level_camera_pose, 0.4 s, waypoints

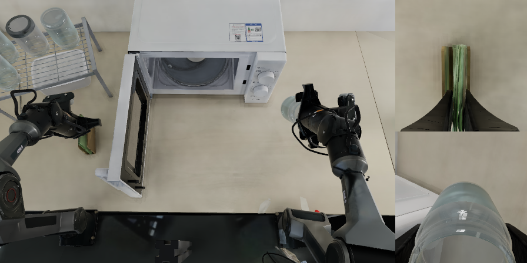R 275 687 337, 2 80 59, 17 58 -79, 74. L -374 778 321, -4 98 20, 99 0 17, 8. Camera 866, -2 93 38, 100 2 0
R569672334502580559517558421074 L407695330496598520599500517008

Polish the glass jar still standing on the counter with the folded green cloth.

R562661329497562578510578438033 L407681330497598520599500517000
